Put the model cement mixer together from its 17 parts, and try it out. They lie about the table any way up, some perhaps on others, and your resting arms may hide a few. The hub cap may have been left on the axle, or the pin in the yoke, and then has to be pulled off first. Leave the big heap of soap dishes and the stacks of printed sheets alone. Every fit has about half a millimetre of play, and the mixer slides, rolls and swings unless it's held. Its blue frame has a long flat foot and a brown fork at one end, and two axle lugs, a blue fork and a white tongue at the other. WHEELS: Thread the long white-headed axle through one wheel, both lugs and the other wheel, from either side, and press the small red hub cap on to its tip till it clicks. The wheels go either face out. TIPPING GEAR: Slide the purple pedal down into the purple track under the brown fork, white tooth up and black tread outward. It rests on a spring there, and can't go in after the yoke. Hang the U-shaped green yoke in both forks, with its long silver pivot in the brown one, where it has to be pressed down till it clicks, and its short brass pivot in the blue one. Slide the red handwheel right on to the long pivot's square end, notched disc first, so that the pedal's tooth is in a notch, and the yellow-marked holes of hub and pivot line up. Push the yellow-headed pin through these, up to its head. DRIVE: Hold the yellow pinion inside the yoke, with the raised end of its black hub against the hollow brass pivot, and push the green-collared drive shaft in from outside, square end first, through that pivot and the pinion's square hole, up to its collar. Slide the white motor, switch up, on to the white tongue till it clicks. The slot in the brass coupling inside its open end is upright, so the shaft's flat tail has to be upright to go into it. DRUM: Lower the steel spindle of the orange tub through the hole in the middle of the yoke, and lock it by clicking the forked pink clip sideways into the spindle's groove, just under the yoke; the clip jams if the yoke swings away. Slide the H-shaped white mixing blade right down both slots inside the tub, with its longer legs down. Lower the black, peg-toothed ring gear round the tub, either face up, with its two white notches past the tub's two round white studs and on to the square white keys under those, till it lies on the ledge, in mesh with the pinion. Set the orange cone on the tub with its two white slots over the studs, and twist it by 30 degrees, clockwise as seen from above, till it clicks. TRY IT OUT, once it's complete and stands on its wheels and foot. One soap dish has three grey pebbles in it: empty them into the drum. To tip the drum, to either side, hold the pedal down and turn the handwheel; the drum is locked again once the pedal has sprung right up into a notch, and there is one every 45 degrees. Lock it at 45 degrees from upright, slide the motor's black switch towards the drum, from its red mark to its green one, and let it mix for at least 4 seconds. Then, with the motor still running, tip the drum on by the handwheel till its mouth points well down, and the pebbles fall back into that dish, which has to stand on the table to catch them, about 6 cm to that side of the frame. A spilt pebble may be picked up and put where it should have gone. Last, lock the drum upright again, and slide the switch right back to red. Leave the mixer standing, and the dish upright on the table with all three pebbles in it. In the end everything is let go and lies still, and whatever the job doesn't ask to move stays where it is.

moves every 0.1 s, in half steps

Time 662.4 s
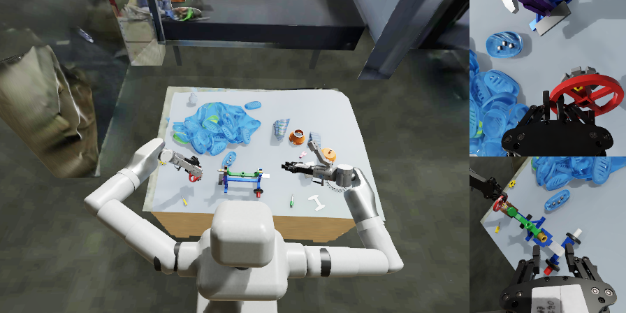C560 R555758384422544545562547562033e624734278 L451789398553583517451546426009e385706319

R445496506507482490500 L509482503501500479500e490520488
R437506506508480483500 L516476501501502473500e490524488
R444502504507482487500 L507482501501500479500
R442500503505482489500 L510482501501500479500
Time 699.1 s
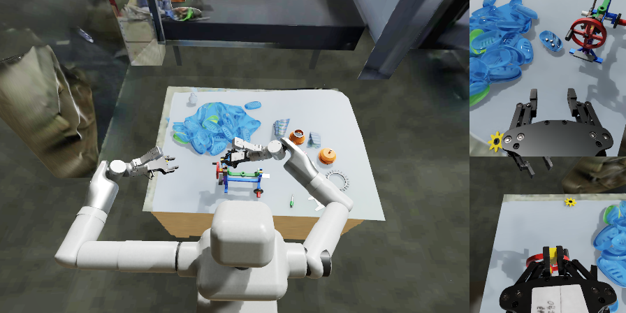C560 R482755389410542508505493600009e597736327 L427760389574551544543514411040e372711282

R489522500493500493493
R492520500493500493493
R493516502494502495493
R496514502497502494493
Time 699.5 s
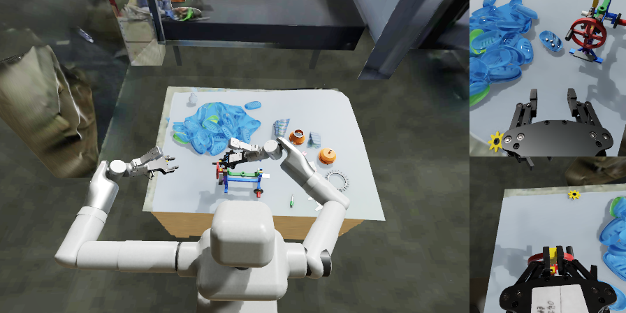C560 R481759389412546506506498600009e594736328 L427760389574551544543514411040e372711282

R496514502497502494493
R496512502
R496512502496500496493
R497510503
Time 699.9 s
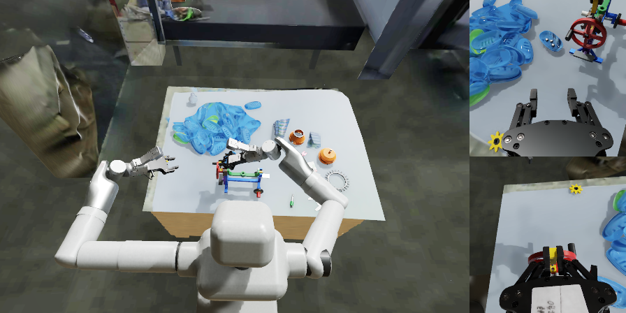C560 R480761389413549506506500600009e593736329 L427760389574551544543514411040e372711282

R499502501
hold
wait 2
R503500500504500498493
R507500498508502497493
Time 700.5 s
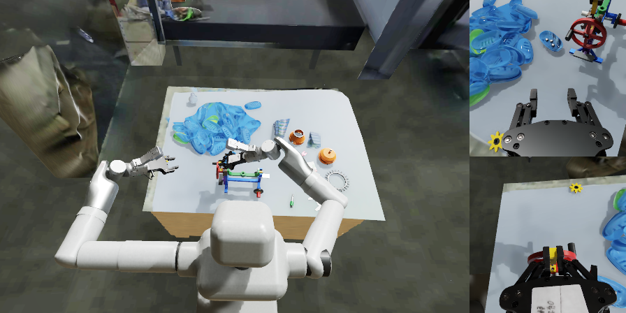C560 R480761389413550506507499600009e593736329 L427760389574551544543514411040e372711282

R506500497507502498493
hold
hold
hold
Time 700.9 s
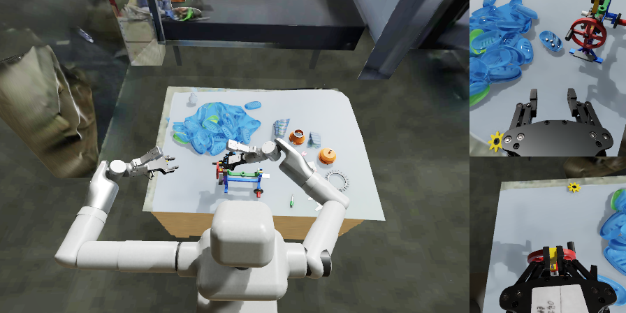C560 R481761388414550508507497600009e594736328 L427760389574551544543514411040e372711282

hold
R500504503
R500508503
R500514503
R499516499
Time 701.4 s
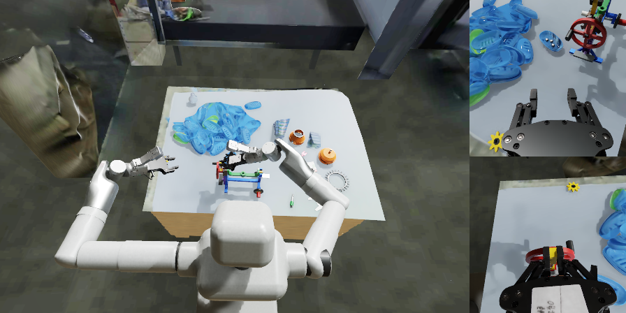C560 R481763389414550508507496600009e594737328 L427760389574551544543514411040e372711282

R499512499
R499512499
R499514501
R500512500
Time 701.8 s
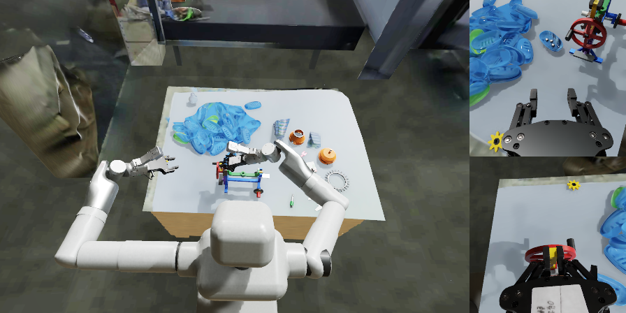C560 R481765389414550508507496600009e594737328 L427760389574551544543514411040e372711282

R500510500
R500514500
R500512500
R500508500
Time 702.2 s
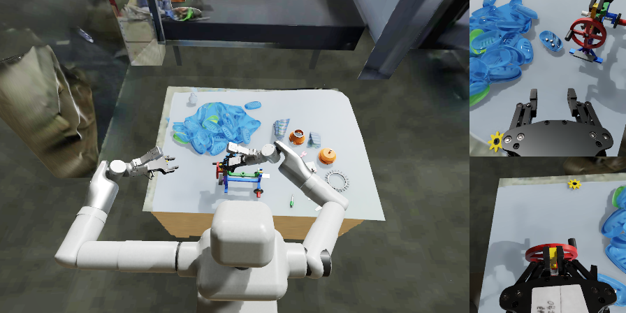C560 R481766389414550508507496600009e594738328 L427760389574551544543514411040e372711282

R500504500
R500504500
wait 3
R500510500
R500518500
R501514501
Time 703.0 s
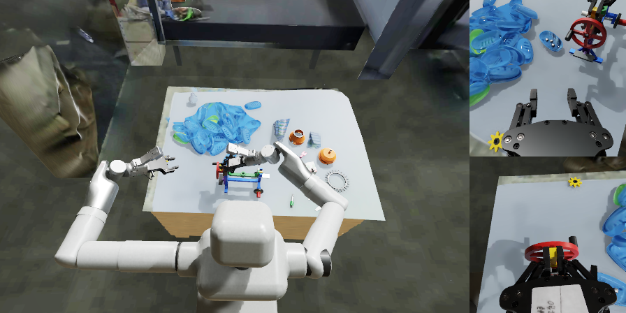C560 R480768389414550508507496600009e594739327 L427760389574551544543514411040e372711282

R500512503
R500512503
R501514501
R500510500
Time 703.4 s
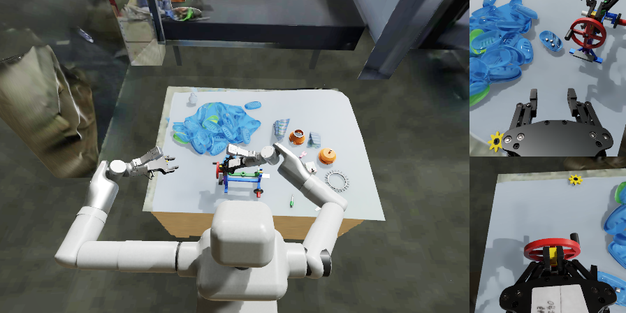C560 R480771389414550508507497600009e594740327 L427760389574551544543514411040e372711282

R500508500
R500508500
R500508500
R500504500
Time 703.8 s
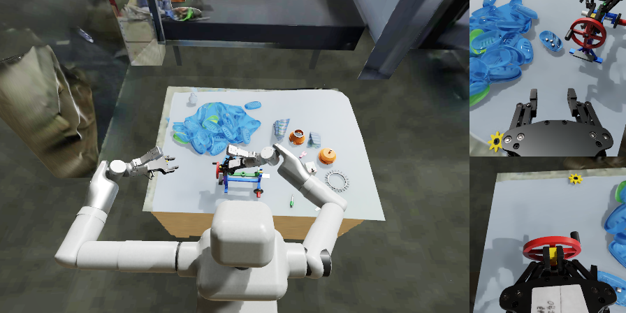C560 R480772389414550508507496600009e593740327 L427760389574551544543514411040e372711282

R500504500
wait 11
R503502500499500499514
R506500500499500499510
R506500500499500499507
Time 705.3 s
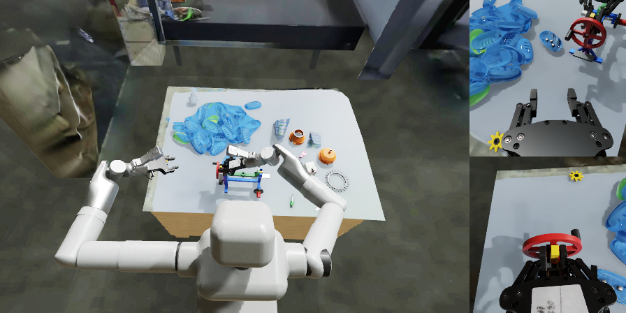C560 R481773389414551508507497600017e594740327 L427760389574551544543513411040e372711282

R501492501
R501492501
R501492501
R500492500
R500492500
R500492500
R499492501
R499492501
R499494501
R500494500
R499494501
R497494500
R497494500
R497494500
R521482498 L499502501506508511500
R542468496 L496504502511516524500
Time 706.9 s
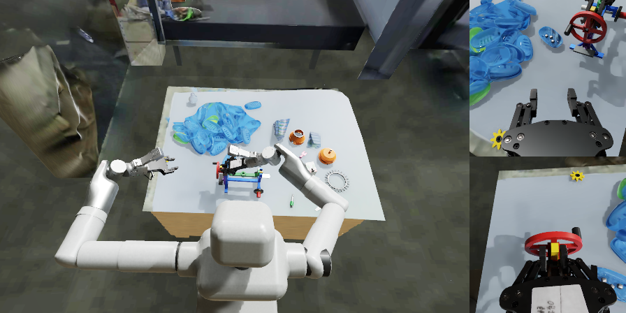C560 R484771388414551507507498600017e595739326 L426761389572555542539518410040e372711283

R561460502500506506500 L499498504514518526500
R564458505499510507500 L499498507513516524500
R548468504497508506500 L500500506509514517500
R548472510495514509523 L499502504509514517517
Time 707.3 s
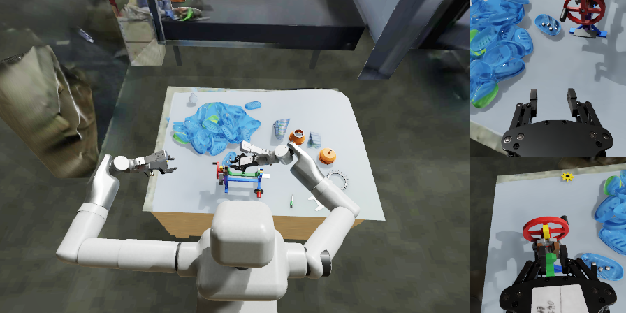C560 R495764389413547512513500599020e603737320 L425762389567563539526530408043e372711285

R556472514493520513523 L493506507512514522517
R556480514493520510517 L496504507510512518512
R557484512493520507500 L499506507509514517500
R564484514493522507500 L493510507510514518500
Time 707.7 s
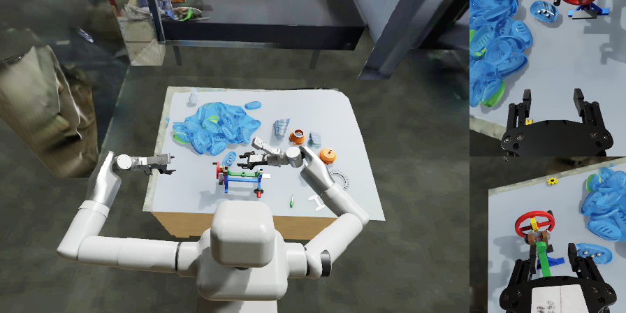C560 R506760392412542522527506596040e610737313 L423765390561569538512539409057e373710287

R566488515495522509500e528506455 L493508507509514517500
R565492512495520506500e526506455 L492510509509512517500
R570496508493522504500 L490512510509514520500
R572496511494522503500 L490512510509514520500
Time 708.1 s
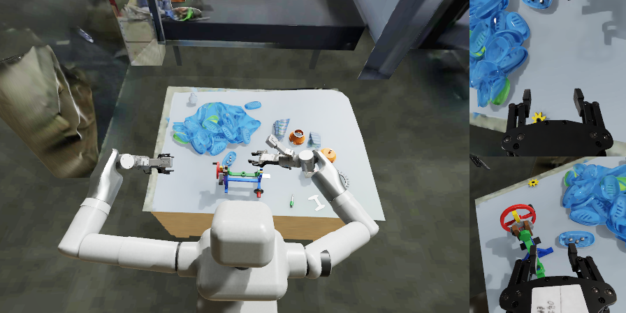C560 R520759395415540534541512590040e616737304 L421768392555575537498545411057e373710289

R574500506494522500500 L490514510510514518500
R575502505494522500500 L490516510510514518500
R575502502494522500500 L488518510509512520500
R574504498496522499500 L488520510509512520500
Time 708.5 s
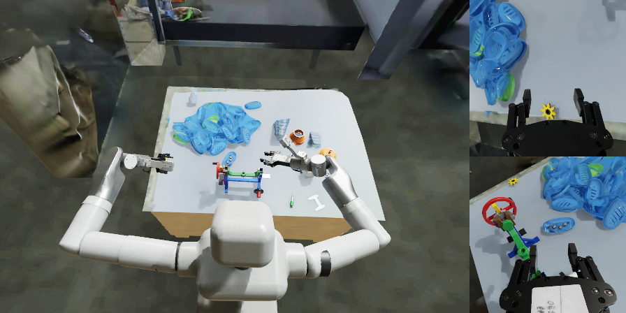C560 R535759396421541545555516582040e621733294 L418771394547579538484550415057e373710291

R573504495496520496500 L489520509509514520500
R572506494497520494500 L490522510508514518500
R573506492496520493500 L489522512508514518500
R573506487494520492500e516470451 L488524510509514520500
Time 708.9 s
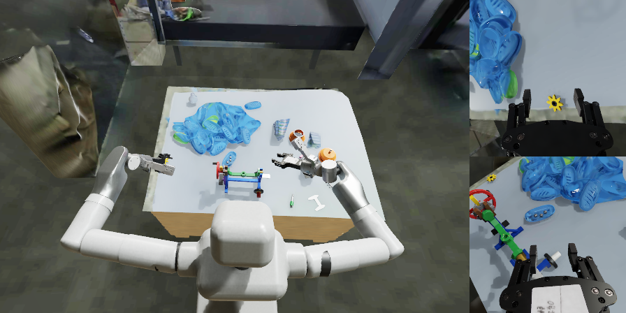C560 R549761395430546555567516573040e625726285 L415775396539583539468552421057e374710293

R573504487495520490500e514468453 L488524510509514520500
R569504482495518490500 L489524509508514518500
R570504478495518490500 L488524510508514518500
R570500478497518489500 L486524512508512518500
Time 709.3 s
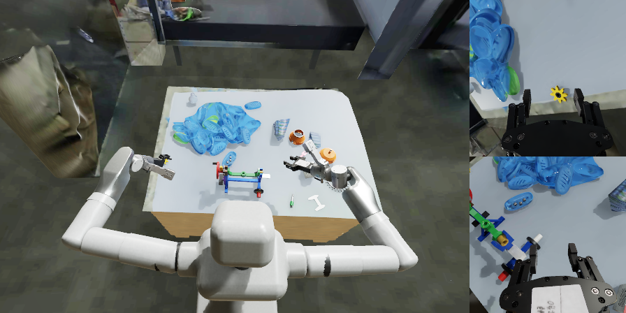C560 R564762391441552562577513562040e627718276 L411780398531585541454552428057e374710294

R570498475497518486500 L486524512508514518500
R570496473497518483500 L488526510509514520500
R567494473497516483500 L488526510509512520500
R566492468495516482500 L488530513511516521500
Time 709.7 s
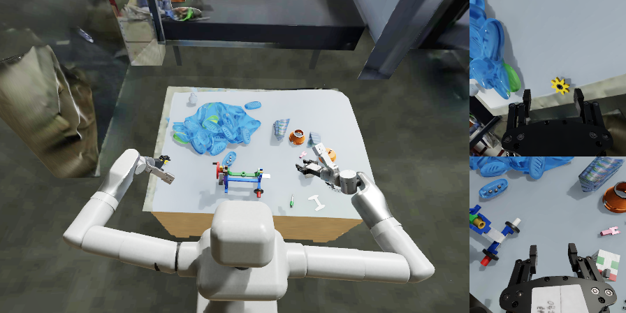C560 R578761386456560567586506551040e627706267 L408785401523586545440549437057e374710296

R564488467494516480500 L485532516511518524500
R542490476497510486500 L490524507506512517500
R514492491500504494500 L490524510506512517500e502514507
L485528516511516524500e503516508
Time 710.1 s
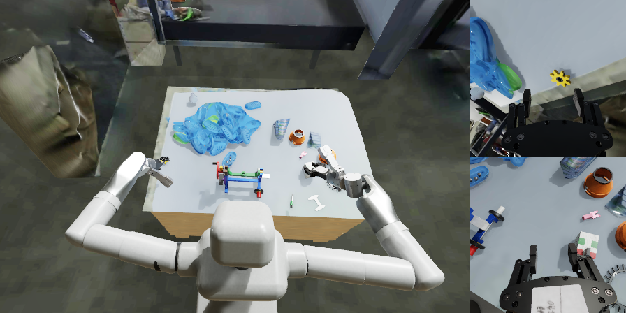C560 R585760383465565568589500546040e626699263 L404790404514586549427543447057e375711298

R497498500 L485536516512520528500
R499496501 L485536516512520528500
R499496501 L488534516512520528500
L488532516512520528500
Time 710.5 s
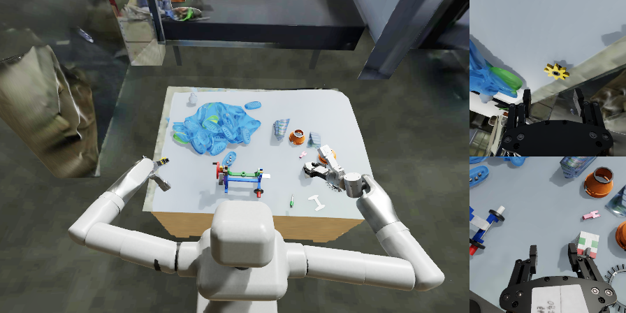C560 R585760383465565568589500546040e626699263 L400796408504582557413530462057e375713300

L491532516512520528500
L493530513511518527500
L497520506505512515500
L500516506505510513500
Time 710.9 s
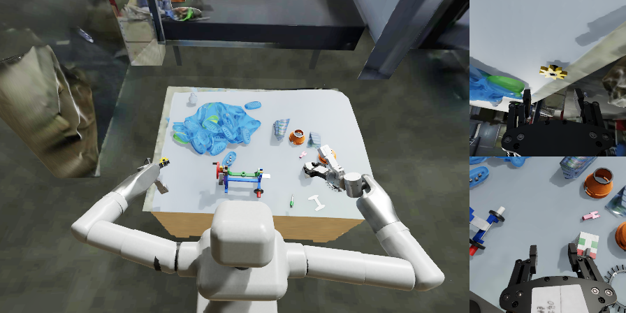C560 R585760383465565568589500546040e626699263 L398800411497578562405518473057e376714302

L496512510509510517500
L499516507508510515500
L502514504503508511500
L502512504505510513500
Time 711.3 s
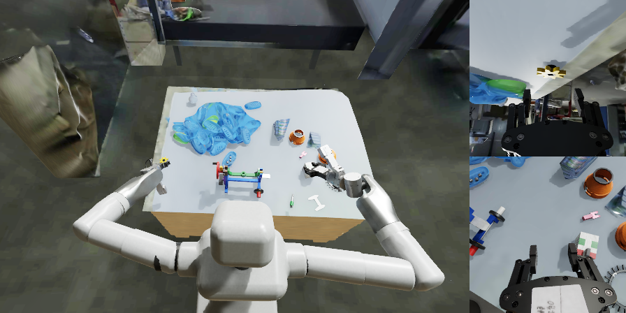C560 R585760383465565568589500546040e626699263 L397802412493574567402509480057e377715303

L500510508508512515500
L502514507506512517500
L503510506505508513500
L500506503
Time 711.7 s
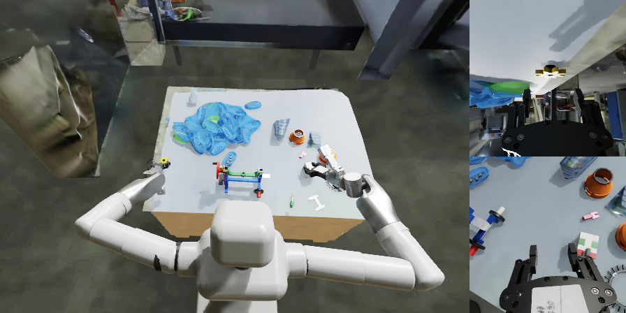C560 R585760383465565568589500546040e626699263 L397804414491571570401500487057e377716304

hold
hold
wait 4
L498516514
L497530527
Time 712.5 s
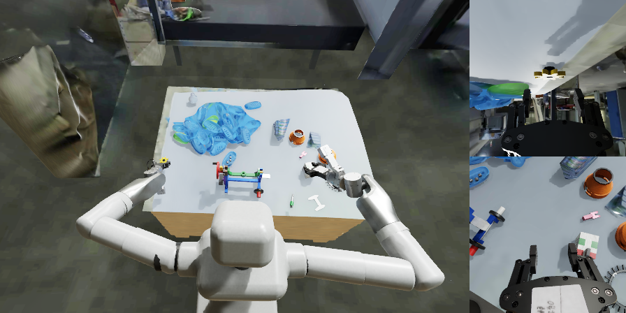C560 R585760383465565568589500546040e626699263 L396806416491570570401500487057e378717306

L499530527
L499526521
L499522518
L499518516
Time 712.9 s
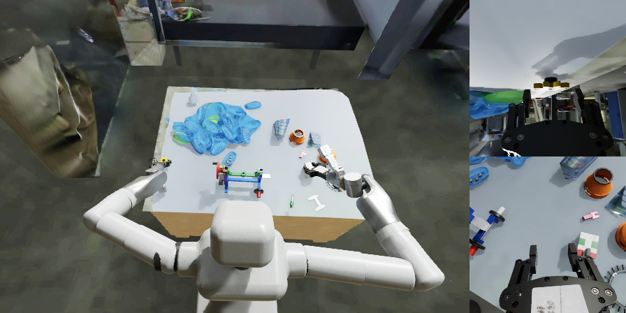C560 R585760383465565568589500546040e626699263 L396811420491571570401500487057e381719311

L499514513
L500512511
L499512510
L500510508
